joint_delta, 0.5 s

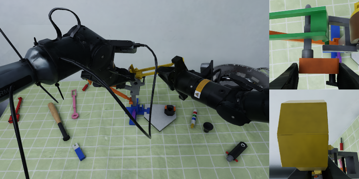R joints 26 95 -46 -21 -34 95, 409 -53 223, 77 60 -19, -5 -25 -97, 9. L joints -33 98 -85 17 55 -34, 391 99 203, 49 -3 -87, -12 -99 -4, 40. Camera 13 14 547, 71 4 -70, 0 -100 -7

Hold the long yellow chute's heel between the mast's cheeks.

R500500500500500500491 L483512487506507486460
